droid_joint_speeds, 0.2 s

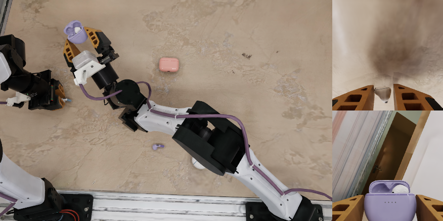R joints 59 149 101 75 19 -35, 391 234 210, 72 55 43, 41 -83 38, 49. L joints 15 104 63 -54 20 -84, 295 326 24, 2 -35 -94, 99 15 -4, 15. Camera 18 16 802, 31 0 -95, 4 -100 1

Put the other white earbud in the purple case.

[0.00, 0.00, 0.00, 0.00, 0.00, 0.00, 0.55, -0.01, -0.05, 0.09, -0.08, -0.02, -0.01, 0.88]
